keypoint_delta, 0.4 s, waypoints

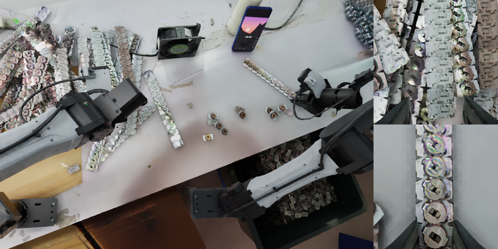R 483 741 261, -39 88 28, 58 0 81, 30. L -109 669 189, -11 89 45, 98 1 21, 46. Camera 756, 15 97 21, 99 -16 0

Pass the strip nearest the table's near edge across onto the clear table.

R498499498489500485512500517 L501518512504500501496500498
